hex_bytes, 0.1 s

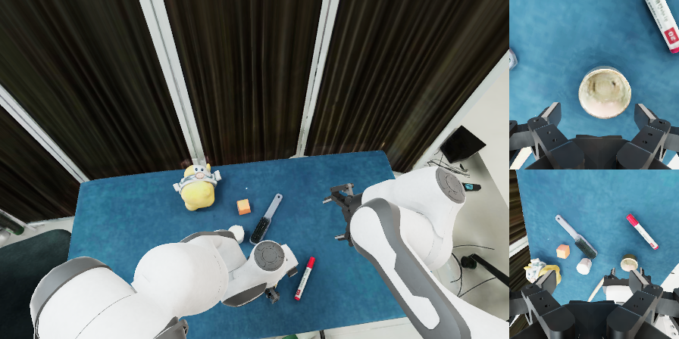R 194 805 304, -42 90 15, 28 29 -92, 85. L 15 1067 199, -4 100 2, 51 4 -86, 85. Camera 1110, -1 87 49, 100 1 0

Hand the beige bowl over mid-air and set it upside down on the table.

8008008008008008000047FF80580F7F87F9803013
